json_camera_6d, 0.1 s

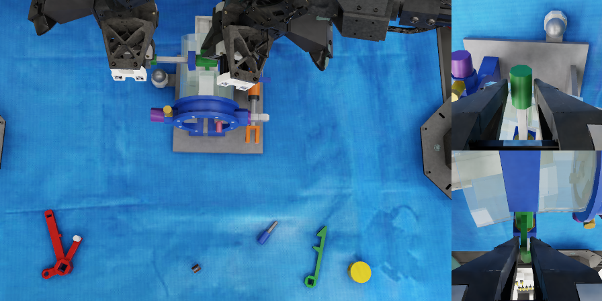R -23 -148 660, -51 15 84, -3 98 -20, 4. L -126 -145 688, 2 33 94, 3 -94 33, 15. Camera 809, 2 -21 -98
{"right": {"position": [-0.023, -0.148, 0.660], "rotation": [0.857, 0.129, 0.500, -0.032, 0.980, -0.198], "gripper": 0.004}, "left": {"position": [-0.126, -0.145, 0.688], "rotation": [-0.999, -0.021, 0.032, 0.030, -0.943, 0.331], "gripper": 0.015}}

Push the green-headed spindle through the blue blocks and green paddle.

{"right": {"position": [-0.023, -0.148, 0.660], "rotation": [0.857, 0.127, 0.499, -0.031, 0.980, -0.197], "gripper": 0.000}, "left": {"position": [-0.123, -0.145, 0.688], "rotation": [-0.999, -0.020, 0.033, 0.030, -0.943, 0.330], "gripper": 0.000}}
